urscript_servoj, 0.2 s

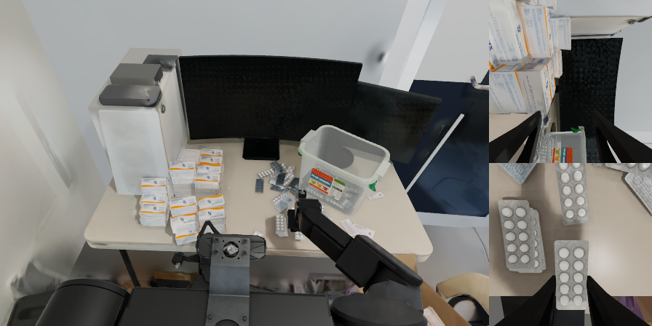R joints -40 28 56 -79 -51 -40 72, 497 -204 47, 22 0 -98, -1 -100 0, 33. L joints -6 -3 -29 106 90 12 40, 403 99 160, 98 19 -4, 4 -2 100, 56. Camera -124 -22 945, 73 2 -69, 4 -100 1
servoj([-0.6903, 0.4845, 0.9816, -1.3834, -0.8843, -0.7021, 1.2493]) # right
rq_move(172) # right
servoj([-0.0990, -0.0597, -0.5108, 1.8582, 1.5793, 0.2156, 0.7049]) # left
rq_move(113) # left

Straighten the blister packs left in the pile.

servoj([-0.6915, 0.4834, 0.9829, -1.3824, -0.8834, -0.6995, 1.2483]) # right
rq_move(183) # right
rq_move(111) # left
